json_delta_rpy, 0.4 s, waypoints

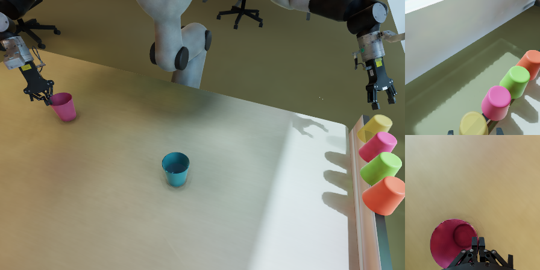R 467 -229 83, 23 46 -85, 76 -63 -14, 3. L 173 807 187, 51 50 -70, 71 -71 0, 69. Camera 919 454 619, -67 -19 -72, -33 94 5

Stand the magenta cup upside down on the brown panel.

{"right": {"position": {"x": 0.0, "y": -0.5, "z": 47.8}, "rotation": {"roll": -0.1, "pitch": 0.2, "yaw": 0.1}, "grip": 0.00}, "left": {"position": {"x": -9.1, "y": -8.1, "z": 43.3}, "rotation": {"roll": 0.2, "pitch": 0.0, "yaw": 0.1}, "grip": 1.00}}
